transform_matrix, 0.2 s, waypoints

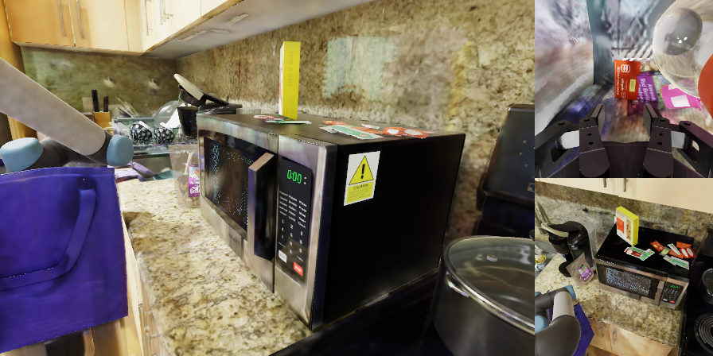R 490 426 -66, 26 14 -96, -93 29 -21, 44. Camera 323 -449 349, 70 66 -28, 69 -72 3
matrix: -0.246 -0.933 0.262 0.490 -0.947 0.289 0.138 0.426 -0.205 -0.214 -0.955 -0.066; gripper: 0.044

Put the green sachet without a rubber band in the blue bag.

matrix: -0.246 -0.933 0.264 0.488 -0.947 0.289 0.140 0.422 -0.207 -0.216 -0.954 0.016
